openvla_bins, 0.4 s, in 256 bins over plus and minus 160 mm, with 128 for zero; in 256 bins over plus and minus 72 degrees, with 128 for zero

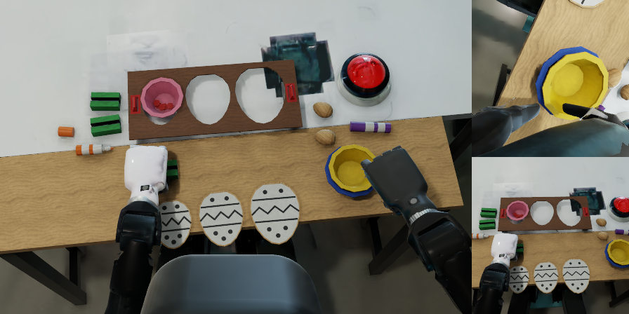R 260 46 1186, -16 14 98, -54 -84 3, 24, tips -30 105 170, -35 149 183, -33 98 111, -53 109 113, -68 107 107. L -151 30 1278, 0 35 94, 0 -94 35, 33, tips -26 127 119, -19 189 119, -5 129 78, 15 132 75, 29 135 74. Camera 1215, 0 -37 -93

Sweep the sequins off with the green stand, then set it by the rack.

126 131 138 128 128 128 96 128 128 128 128 128 128 128 128 128 128 128 128 128 128 128 128 129 128 127 128 128 211 128 126 128 128 133 127 128 128 128 128 128 128 128 128 128
